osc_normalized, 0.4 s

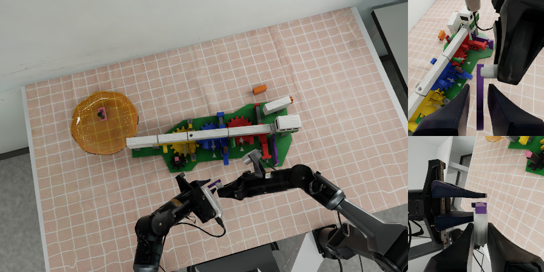R 234 20 254, 10 87 -49, 26 -50 -83, 15. L 258 56 242, 29 -70 -65, -95 -27 -13, 22. Camera 167 97 1180, 25 -7 -97, -27 -96 0

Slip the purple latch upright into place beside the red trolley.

[0.002, 0.003, -0.006, 0.001, 0.007, -0.003, 1.00, -0.046, 0.114, 0.107, 0.002, -0.004, 0.000, 0.55]
